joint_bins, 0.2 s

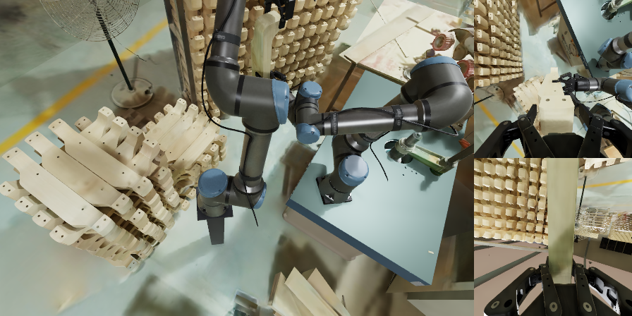R joints -14 -76 -125 -156 -37 -12, 442 39 364, 92 40 1, -39 91 -15, 42. L joints -107 -106 -30 -134 92 50, 442 27 591, 0 0 -100, -92 -39 0, 87. Camera -395 294 1096, 49 -11 -86, -12 -99 5

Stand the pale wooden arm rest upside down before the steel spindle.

128 128 128 128 128 128 6 135 131 130 123 128 135 255
